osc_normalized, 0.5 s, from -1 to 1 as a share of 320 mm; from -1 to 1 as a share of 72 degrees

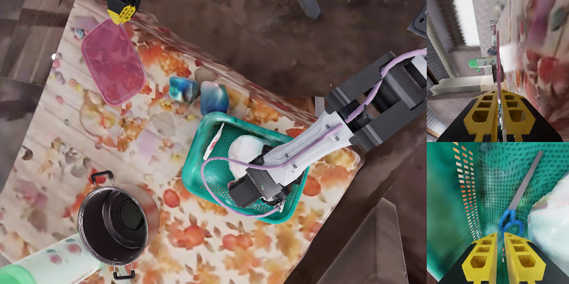R -417 -62 -190, -4 2 -100, -27 96 4, 10. L -332 493 -127, -100 -7 -7, 7 -1 -100, 2. Camera -211 -134 696, -28 27 -92, 47 -80 -38

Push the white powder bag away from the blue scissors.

[-0.004, 0.007, -0.005, 0.007, 0.008, 0.006, 0.11, 0.000, 0.000, 0.000, 0.000, 0.000, 0.000, 1.00]
